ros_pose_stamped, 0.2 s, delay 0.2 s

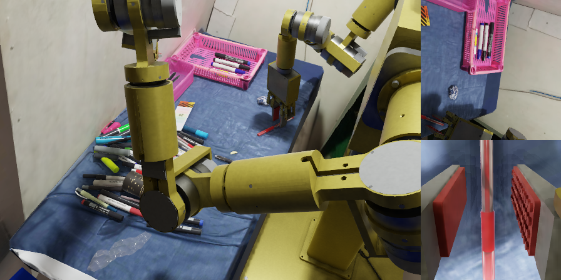R 283 -108 31, -5 -6 -100, -85 53 1, 27. L 530 135 409, 28 -74 -61, 11 -61 79, 82. Camera 119 747 865, 29 -61 -74, -91 -43 0
right_pose: {position: {x: 0.2834, y: -0.1084, z: 0.0306}, orientation: {x: 0.485, y: -0.874, z: 0.016, w: 0.035}}
right_gripper: {position: 0.0275}
left_pose: {position: {x: 0.5304, y: 0.1348, z: 0.4091}, orientation: {x: 0.890, y: 0.111, z: 0.104, w: 0.429}}
left_gripper: {position: 0.0817}

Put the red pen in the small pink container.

right_pose: {position: {x: 0.2842, y: -0.1093, z: 0.0267}, orientation: {x: 0.485, y: -0.874, z: 0.017, w: 0.036}}
right_gripper: {position: 0.0298}
left_pose: {position: {x: 0.5304, y: 0.1348, z: 0.4089}, orientation: {x: 0.890, y: 0.111, z: 0.104, w: 0.429}}
left_gripper: {position: 0.0829}
